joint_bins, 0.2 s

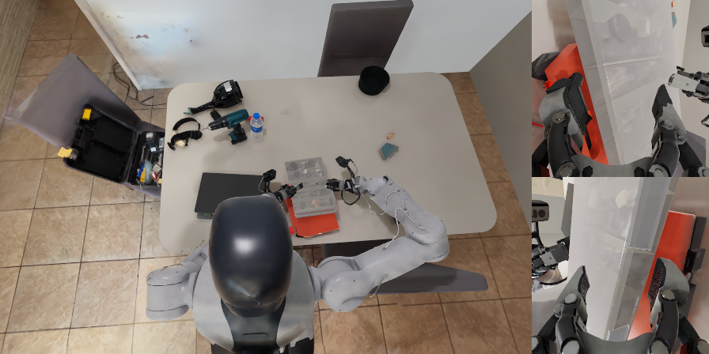R joints 41 -24 -78 -88 60 -39 38, 392 -301 107, 25 81 -53, 14 -57 -81, 71. L joints 69 -92 -42 -100 22 42 -27, 382 -178 112, 48 -71 -52, 1 -59 81, 72. Camera 55 -39 1241, 32 -1 -95, -5 -100 -1

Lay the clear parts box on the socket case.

145 142 116 119 116 131 134 145 141 127 133 118 135 135 128 147
